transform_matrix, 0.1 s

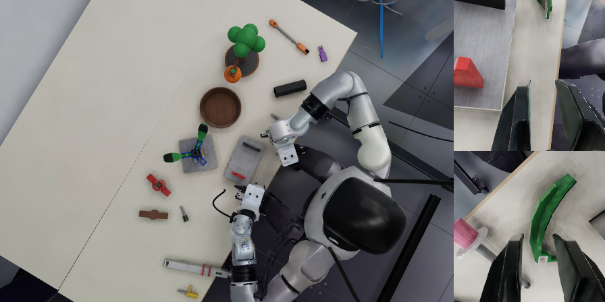R 201 -89 30, -11 -6 -99, 61 79 -11, 25. L 169 70 55, 4 -76 -65, -95 -23 20, 17. Camera 293 65 1083, 2 -3 -100, -83 -56 0
right matrix: -0.786 0.607 -0.113 0.201 0.615 0.786 -0.056 -0.089 0.055 -0.113 -0.992 0.030; gripper: 0.025
left matrix: 0.302 -0.952 0.043 0.169 -0.609 -0.228 -0.760 0.070 0.733 0.203 -0.649 0.055; gripper: 0.017

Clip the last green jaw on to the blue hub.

right matrix: -0.785 0.609 -0.113 0.201 0.617 0.785 -0.056 -0.089 0.055 -0.114 -0.992 0.022
left matrix: 0.301 -0.953 0.042 0.169 -0.611 -0.226 -0.759 0.070 0.732 0.203 -0.650 0.055; gripper: 0.018
